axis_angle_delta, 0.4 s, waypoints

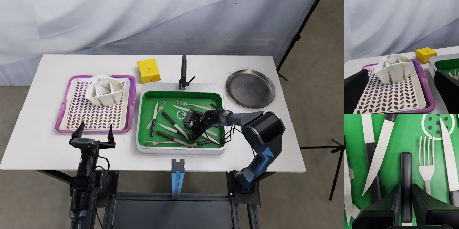R 249 -113 21, 18 26 -95, 85 -53 1, 16. L 182 292 218, 100 -3 -8, -5 -99 -16, 100. Camera -170 3 974, 47 -1 -88, -2 -100 0

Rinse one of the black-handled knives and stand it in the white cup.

right position: -0.8 0.6 3.8; rotation: -0.40 0.91 0.10 1.3; gripper: 0.0
